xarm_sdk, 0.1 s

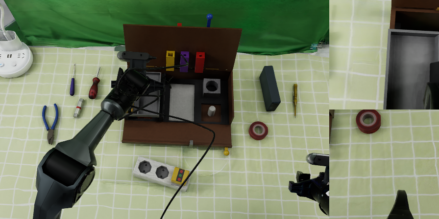R 249 -328 176, 57 1 -82, 1 -100 -1, 47. L 510 120 99, 45 3 -89, 4 -100 -2, 11. Camera 11 9 1027, 42 3 -91, 7 -100 0
right.set_servo_cartesian([248.5, -328.4, 175.7, -179.6, -34.7, 0.3])
right.set_gripper_position(403)
left.set_servo_cartesian([510.3, 119.7, 98.9, -178.8, -26.8, 1.6])
left.set_gripper_position(93)

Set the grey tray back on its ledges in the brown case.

right.set_servo_cartesian([249.1, -328.8, 173.6, -179.4, -34.2, 0.2])
right.set_gripper_position(413)
left.set_servo_cartesian([518.4, 112.4, 110.8, -179.9, -27.6, 1.4])
left.set_gripper_position(0)
